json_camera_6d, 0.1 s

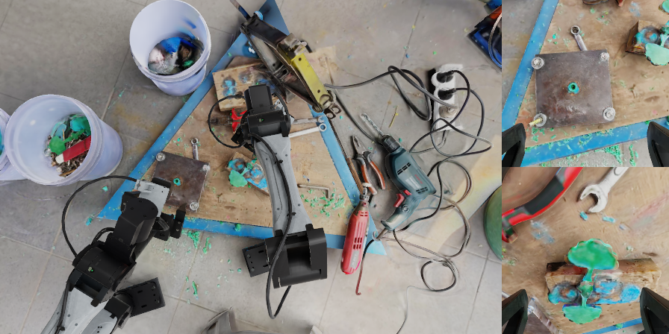R 22 -48 884, -6 11 99, 82 57 -2, 87. L -202 79 797, 18 -42 89, 95 32 -5, 93. Camera 981, 0 -8 -100
{"right": {"position": [0.022, -0.048, 0.884], "rotation": [0.572, -0.811, 0.123, 0.818, 0.574, -0.018], "gripper": 0.087}, "left": {"position": [-0.202, 0.079, 0.797], "rotation": [0.263, -0.852, -0.453, 0.947, 0.317, -0.047], "gripper": 0.093}}

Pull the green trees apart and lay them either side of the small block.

{"right": {"position": [0.019, -0.041, 0.899], "rotation": [0.665, -0.723, 0.189, 0.742, 0.667, -0.059], "gripper": 0.082}, "left": {"position": [-0.166, 0.068, 0.812], "rotation": [0.308, -0.814, -0.492, 0.923, 0.380, -0.052], "gripper": 0.087}}
